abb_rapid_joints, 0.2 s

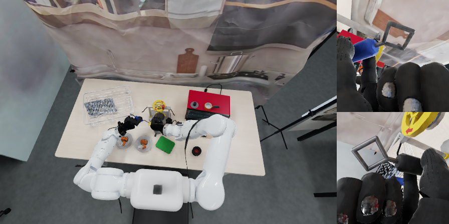R joints 21 -78 -58 -107 -90 30 10, 460 71 225, 80 3 -60, 1 -100 -3, 16, tips 1 -140 190, 6 -166 183, -4 -127 90, 6 -125 86, 10 -127 69. L joints 85 -48 -67 -76 105 13 70, 467 203 188, 77 -38 -51, 22 -59 77, 18, tips -20 143 189, -16 164 178, -11 134 94, -1 132 79, 10 126 67. Camera -47 -36 1305, 46 2 -89, 7 -100 1
T_ROB_R: MoveAbsJ [21.1,-77.7,-57.6,-107.1,-89.6,30.4,9.9], vmax, fine, tool0;
T_ROB_R: g_MoveTo 15.6;
T_ROB_R: Set_thumb [0.9,-139.5,190.4];
T_ROB_R: Set_index [5.6,-166.0,183.3];
T_ROB_R: Set_middle [-3.9,-127.0,90.1];
T_ROB_R: Set_ring [6.4,-125.3,85.8];
T_ROB_R: Set_little [10.3,-126.5,69.1];
T_ROB_L: MoveAbsJ [84.8,-48.1,-66.8,-76.3,104.7,13.0,69.8], vmax, fine, tool0;
T_ROB_L: g_MoveTo 17.9;
T_ROB_L: Set_thumb [-20.2,142.8,188.7];
T_ROB_L: Set_index [-16.0,163.7,178.0];
T_ROB_L: Set_middle [-11.0,134.0,94.5];
T_ROB_L: Set_ring [-1.4,131.9,79.5];
T_ROB_L: Set_little [9.9,125.7,67.1];

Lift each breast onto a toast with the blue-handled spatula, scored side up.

T_ROB_R: MoveAbsJ [20.1,-78.1,-58.0,-106.4,-90.1,30.8,10.4], vmax, fine, tool0;
T_ROB_R: g_MoveTo 0.4;
T_ROB_R: Set_thumb [0.0,-140.3,190.3];
T_ROB_R: Set_index [5.2,-166.8,183.8];
T_ROB_R: Set_little [10.4,-126.5,69.2];
T_ROB_L: g_MoveTo 0.0;
T_ROB_L: Set_thumb [-20.6,143.6,188.5];
T_ROB_L: Set_index [-16.3,164.2,178.3];
T_ROB_L: Set_ring [-1.5,131.9,79.4];
